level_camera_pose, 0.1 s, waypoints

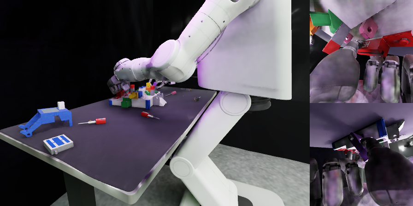R -3 173 1062, -44 77 -46, 89 35 -28, 35, tips -41 -72 200, -37 -115 199, -18 -75 99, 1 -78 90, 19 -87 80. L -194 190 942, 13 86 48, -96 -1 27, 27, tips -44 78 197, -43 116 198, -17 75 101, 3 76 93, 21 82 84. Camera 243, 0 26 97, 100 0 0
R499543515456577454589535472035t500500500i500500500m500500500r500500500l500500500 L452548485513586548404499527027t500500500i500500500m500500500r500500500l500500500

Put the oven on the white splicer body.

R499543515455577454589535471038t500499500i500501500 L452548485514587548404500527015t500499500
